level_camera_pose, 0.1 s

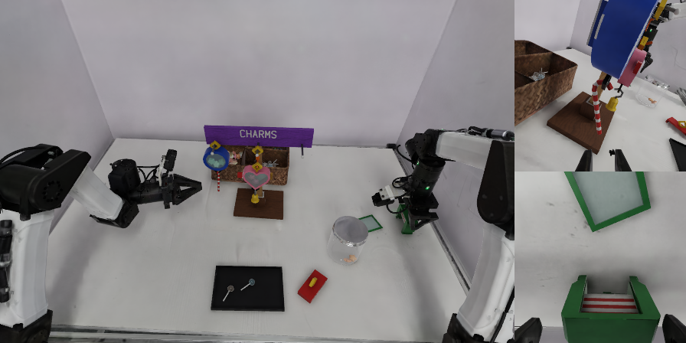R 439 625 532, 7 100 -2, 6 1 100, 93. L -156 574 576, 97 4 25, 25 -34 -91, 16. Camera 691, 1 67 75, 100 -2 0
R610656383507600498506501600093 L461643394597504525525466409016

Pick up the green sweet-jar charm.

R610657384508600500508499600093
